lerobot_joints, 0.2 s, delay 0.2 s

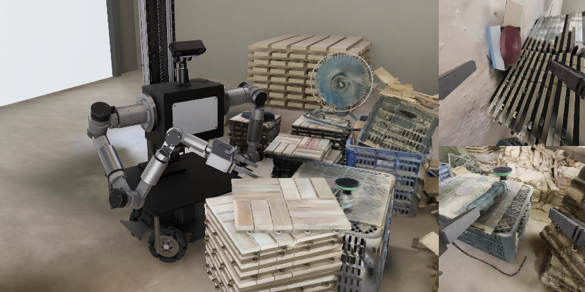R joints 146 -88 -119 -108 39 84 8, 520 19 541, 59 68 -43, 76 -66 0, 91. L joints -80 -89 -95 -67 -57 90 15, -157 563 121, 5 86 -50, 4 50 87, 92. Torso joints 66. Base. Camera 1591 -921 1153, -76 56 -34, 59 81 0
{"right_j1.pos": 145.7, "right_j2.pos": -88.2, "right_j3.pos": -119.3, "right_j4.pos": -107.8, "right_j5.pos": 38.8, "right_j6.pos": 84.5, "right_j7.pos": 8.0, "right_grip.pos": 99, "left_j1.pos": -79.6, "left_j2.pos": -89.0, "left_j3.pos": -94.5, "left_j4.pos": -66.8, "left_j5.pos": -57.3, "left_j6.pos": 89.8, "left_j7.pos": 15.2, "left_grip.pos": 100, "t1.pos": 66.4, "forward.pos": 0.0, "left.pos": 0.0, "turn_left.pos": 0.0}

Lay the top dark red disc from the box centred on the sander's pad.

{"right_j1.pos": 145.6, "right_j2.pos": -88.2, "right_j3.pos": -119.3, "right_j4.pos": -107.8, "right_j5.pos": 38.9, "right_j6.pos": 84.5, "right_j7.pos": 8.0, "right_grip.pos": 100, "left_j1.pos": -79.7, "left_j2.pos": -89.0, "left_j3.pos": -94.5, "left_j4.pos": -66.8, "left_j5.pos": -57.3, "left_j6.pos": 89.7, "left_j7.pos": 15.3, "left_grip.pos": 100, "t1.pos": 61.8, "forward.pos": 0.0, "left.pos": 0.0, "turn_left.pos": 0.0}
